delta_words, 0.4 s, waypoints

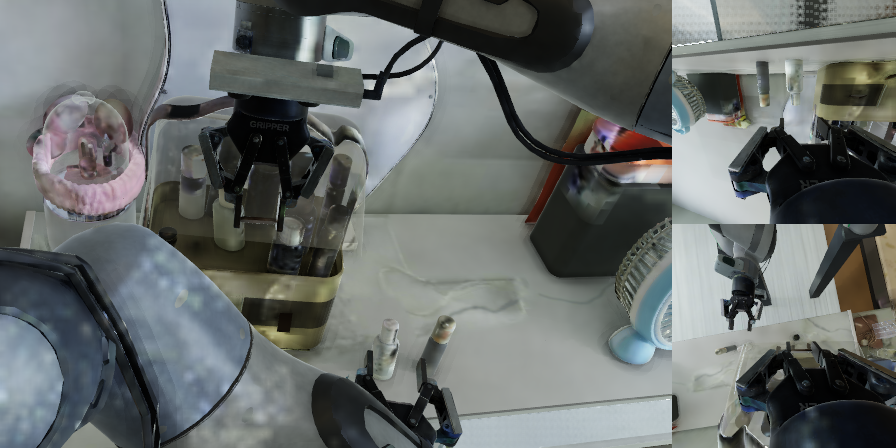R 10 485 535, 4 93 -38, -100 2 -6, 41. L 197 644 487, 3 2 100, -100 1 3, 61. Camera 751, 13 66 74, 98 -19 0

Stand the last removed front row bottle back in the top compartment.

R right 2 up 1 away 2 ccw 1 tipleft 1 close 41 L right 4 down 13 away 9 tipnear 1 ccw 2 close 1
